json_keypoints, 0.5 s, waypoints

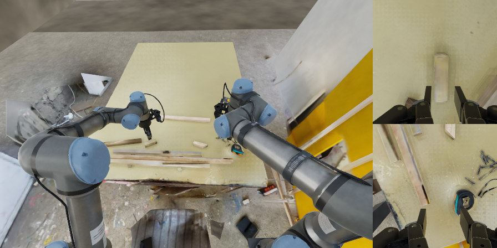R 501 -282 216, -1 0 -100, 92 -39 0, 43. L 621 177 60, -6 -2 -100, -91 -40 6, 30. Camera -42 -68 951, 65 1 -76, -2 -100 -3
{"right": {"points": [501.2, -281.6, 336.0, 471.5, -269.4, 216.1, 529.6, -294.1, 215.8]}, "left": {"points": [628.2, 179.3, 179.6, 598.9, 167.4, 61.2, 644.1, 187.4, 58.3]}}

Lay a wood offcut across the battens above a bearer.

{"right": {"points": [501.2, -281.6, 336.3, 471.7, -269.5, 216.4, 529.4, -294.0, 216.1]}, "left": {"points": [624.6, 179.5, 146.6, 584.9, 163.4, 28.8, 651.0, 192.8, 24.8]}}
